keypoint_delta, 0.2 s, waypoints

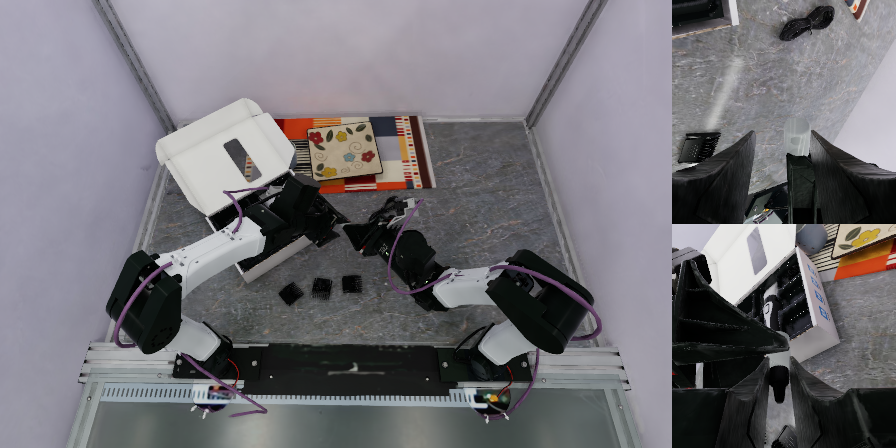R 9 802 449, -58 7 81, 61 70 37, 15. L -20 812 458, 45 73 52, 59 -68 44, 43. Camera 944, -3 87 49, 100 3 0

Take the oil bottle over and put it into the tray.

R499498500505501503496491497 L506493507505494503499501500
